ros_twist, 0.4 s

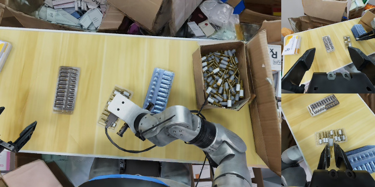R 205 49 86, 32 52 -79, 85 -52 0, 9. L 166 281 207, 75 -32 -58, -37 -93 4, 82. Camera 113 -3 753, 22 1 -98, 4 -100 0

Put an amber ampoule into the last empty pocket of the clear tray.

right_twist: {linear: {x: -0.056, y: 0.075, z: -0.063}, angular: {x: -0.06, y: 0.03, z: 0.28}}
right_gripper: {position: 0.002}
left_twist: {linear: {x: 0.000, y: 0.000, z: 0.000}, angular: {x: 0.00, y: 0.00, z: 0.00}}
left_gripper: {position: 0.082}
